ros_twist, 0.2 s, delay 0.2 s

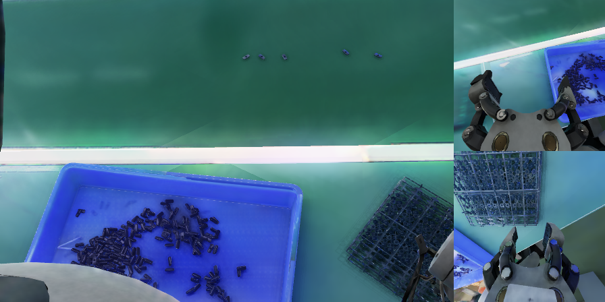R 229 -429 84, 19 -14 -97, -61 -79 0, 55. L 351 345 180, 78 -21 -58, -25 -97 2, 121. Camera -3 -199 858, 53 14 -84, 7 -99 -12

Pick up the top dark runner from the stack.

right_twist: {linear: {x: 0.005, y: -0.001, z: -0.076}, angular: {x: 0.01, y: -0.02, z: 0.00}}
right_gripper: {position: 0.055}
left_twist: {linear: {x: 0.008, y: -0.036, z: 0.010}, angular: {x: -0.14, y: 0.22, z: -0.14}}
left_gripper: {position: 0.120}
